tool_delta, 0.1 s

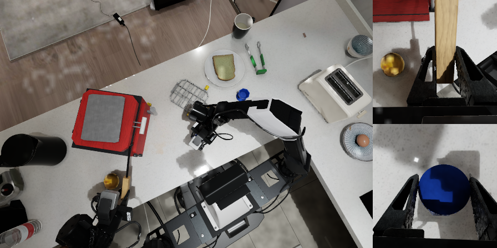R 51 808 72, -32 87 -37, -76 0 65, 52. L -203 625 -117, 11 77 63, 99 -1 -16, 20. Camera 865, 0 98 18, 100 0 0

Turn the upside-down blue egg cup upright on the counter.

R501487496506465484489 L501498499500500500480
